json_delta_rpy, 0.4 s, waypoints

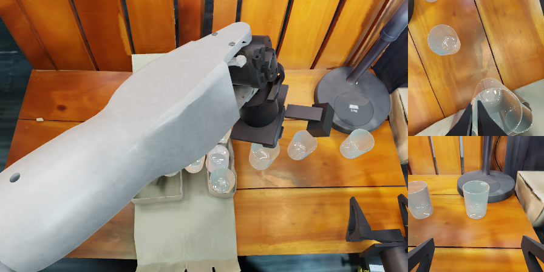R 426 -180 69, 97 4 -23, 4 -100 -1, 89. L 528 35 154, -12 -31 -94, -94 33 1, 5. Camera 327 155 693, 36 -2 -93, -2 -100 1

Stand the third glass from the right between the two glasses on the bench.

{"right": {"position": {"x": 0.0, "y": -0.3, "z": 0.0}, "rotation": {"roll": 0.1, "pitch": 0.0, "yaw": 0.1}, "grip": 1.00}, "left": {"position": {"x": 38.4, "y": -149.2, "z": 3.1}, "rotation": {"roll": -0.7, "pitch": -0.2, "yaw": 0.0}, "grip": 0.00}}
